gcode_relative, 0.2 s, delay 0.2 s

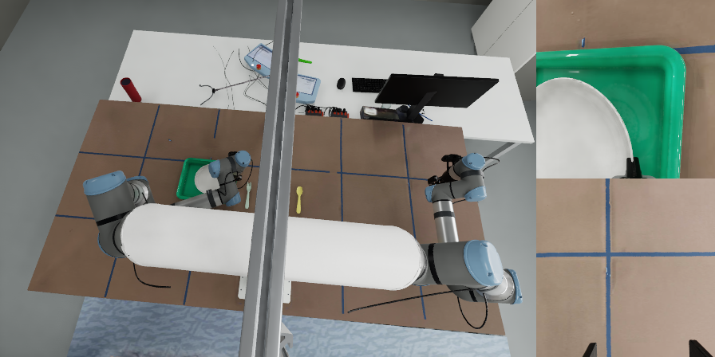R 482 -844 208, 4 -6 -100, 1 -100 6, 87. L 462 263 90, 0 35 -94, 0 -94 -35, 3. Camera -144 -1 1610, 39 2 -92, 9 -100 1

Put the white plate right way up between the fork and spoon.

T2 G91 G1 X-6.7 Y-61.9 Z-0.7 A0.0 B0.0 C0.0 S0.0
